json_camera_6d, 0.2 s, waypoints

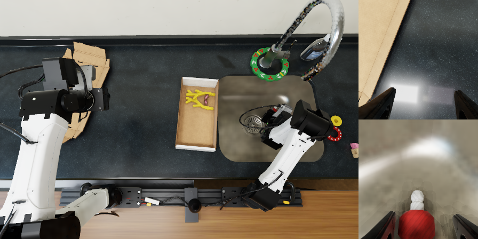R 496 -41 1001, 39 -55 74, 88 45 -13, 55. L -267 -71 632, 0 -17 99, 100 -1 -1, 61. Camera 780, -1 -26 -96
{"right": {"position": [0.496, -0.041, 1.001], "rotation": [0.263, -0.707, -0.657, 0.883, 0.451, -0.132], "gripper": 0.055}, "left": {"position": [-0.267, -0.071, 0.632], "rotation": [-0.008, -0.986, -0.168, 1.000, -0.007, -0.005], "gripper": 0.061}}

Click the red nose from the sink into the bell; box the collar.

{"right": {"position": [0.497, -0.042, 1.008], "rotation": [0.269, -0.715, -0.645, 0.883, 0.451, -0.131], "gripper": 0.056}, "left": {"position": [-0.267, -0.071, 0.632], "rotation": [-0.007, -0.986, -0.166, 1.000, -0.006, -0.005], "gripper": 0.061}}
